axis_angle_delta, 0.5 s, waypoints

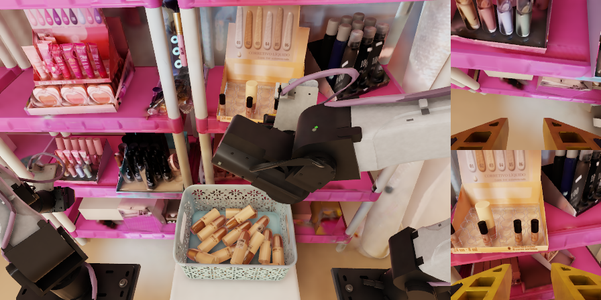R 218 -97 420, 96 -16 -23, -17 -99 1, 30. L 282 503 84, 68 2 -73, 9 -99 5, 26. Camera -168 -4 740, 70 4 -71, 3 -100 -3

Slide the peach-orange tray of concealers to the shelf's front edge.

right position: 0.0 -0.1 0.4; rotation: -0.54 -0.76 -0.36 1.2; gripper: 3.0
left position: 2.2 0.0 2.2; rotation: 0.33 -0.74 -0.58 8.6; gripper: 2.6
